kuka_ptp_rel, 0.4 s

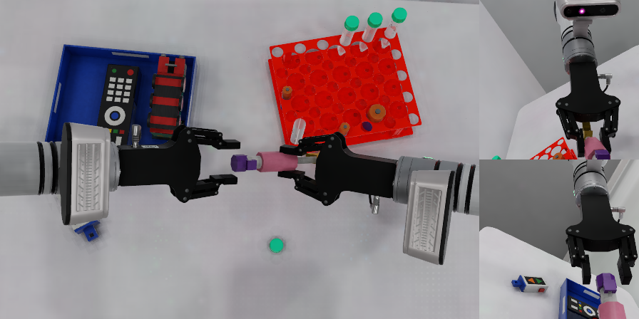R joints 57 77 -13 63 51 55 -185, 378 -33 181, 26 90 -35, 88 -7 48, 24. L joints -84 -90 71 -64 85 90 6, 369 46 212, 14 -90 -40, -88 8 -48, 37. Camera 172 31 932, 27 0 -96, 0 -100 0

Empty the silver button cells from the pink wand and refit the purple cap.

R: GRIP(0.0)
L: PTP_REL {A1 -0.47, A2 -0.71, A3 -0.31, A4 -0.14, A5 -0.63, A6 -0.76, A7 0.09}
L: GRIP(11.5)
